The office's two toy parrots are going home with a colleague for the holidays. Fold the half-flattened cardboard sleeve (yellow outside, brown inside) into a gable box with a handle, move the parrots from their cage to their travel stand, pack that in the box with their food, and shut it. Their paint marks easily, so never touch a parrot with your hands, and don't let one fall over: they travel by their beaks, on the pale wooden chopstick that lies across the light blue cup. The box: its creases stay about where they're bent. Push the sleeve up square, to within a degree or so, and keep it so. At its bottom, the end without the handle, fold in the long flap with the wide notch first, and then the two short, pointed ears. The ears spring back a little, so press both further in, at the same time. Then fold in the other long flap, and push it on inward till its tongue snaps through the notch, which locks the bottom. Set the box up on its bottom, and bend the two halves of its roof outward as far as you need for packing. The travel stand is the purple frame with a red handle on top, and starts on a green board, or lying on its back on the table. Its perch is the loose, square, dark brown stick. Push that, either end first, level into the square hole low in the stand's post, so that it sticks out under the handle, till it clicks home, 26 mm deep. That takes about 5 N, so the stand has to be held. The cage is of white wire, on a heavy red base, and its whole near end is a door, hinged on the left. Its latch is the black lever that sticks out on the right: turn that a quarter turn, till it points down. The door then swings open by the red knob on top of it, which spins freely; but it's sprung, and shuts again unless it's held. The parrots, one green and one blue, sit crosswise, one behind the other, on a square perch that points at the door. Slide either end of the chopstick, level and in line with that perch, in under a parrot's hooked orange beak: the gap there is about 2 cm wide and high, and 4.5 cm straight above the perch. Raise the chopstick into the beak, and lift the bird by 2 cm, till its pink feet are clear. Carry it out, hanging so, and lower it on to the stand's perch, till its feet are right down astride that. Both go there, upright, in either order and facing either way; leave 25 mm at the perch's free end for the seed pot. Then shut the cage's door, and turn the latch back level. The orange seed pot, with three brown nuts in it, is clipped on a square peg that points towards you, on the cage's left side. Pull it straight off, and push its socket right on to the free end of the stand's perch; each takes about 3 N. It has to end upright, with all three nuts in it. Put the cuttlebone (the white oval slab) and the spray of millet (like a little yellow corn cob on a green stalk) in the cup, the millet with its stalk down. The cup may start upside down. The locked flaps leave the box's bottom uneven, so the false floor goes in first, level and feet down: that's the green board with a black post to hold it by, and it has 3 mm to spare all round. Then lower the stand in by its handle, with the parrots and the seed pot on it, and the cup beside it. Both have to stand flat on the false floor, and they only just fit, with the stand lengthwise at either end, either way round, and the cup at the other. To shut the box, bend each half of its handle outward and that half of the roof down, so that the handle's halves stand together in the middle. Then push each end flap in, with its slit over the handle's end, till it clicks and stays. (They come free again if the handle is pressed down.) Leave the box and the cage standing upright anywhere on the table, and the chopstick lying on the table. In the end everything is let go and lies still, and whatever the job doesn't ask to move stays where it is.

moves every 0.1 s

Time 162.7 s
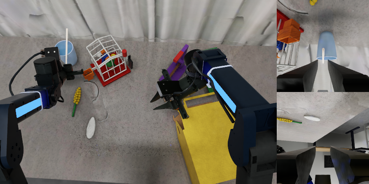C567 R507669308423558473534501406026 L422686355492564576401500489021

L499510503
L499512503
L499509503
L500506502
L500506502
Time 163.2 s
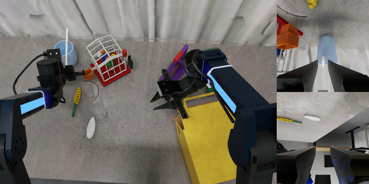C567 R507669308423558473534501406026 L422690356492564576401500489021

L499506502
L499507502
L500507502
L500504501
hold
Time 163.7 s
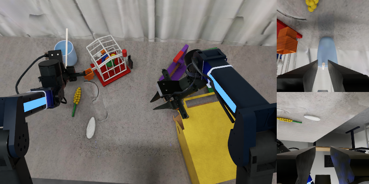C567 R507669308423558473534501406026 L422693357492564576401500489021

hold
hold
L500500500500500500479
L500500500500500500479
L500500500500500500491
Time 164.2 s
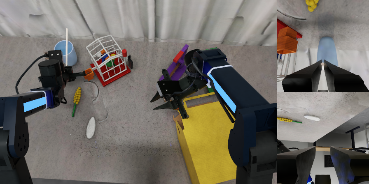C567 R507669308423558473534501406026 L422693357492564576401500489004

hold
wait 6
L505480493500503500496
L511461486500507500496
L518460480501512500496
L523473475500516500496
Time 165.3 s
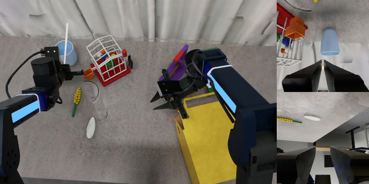C567 R507669308423558473534501406026 L426681351498563578400500497004

L524487472498517500496
L524485473499517500496
L525481473500517500496
L524483474500516500496
L524483474500517500496
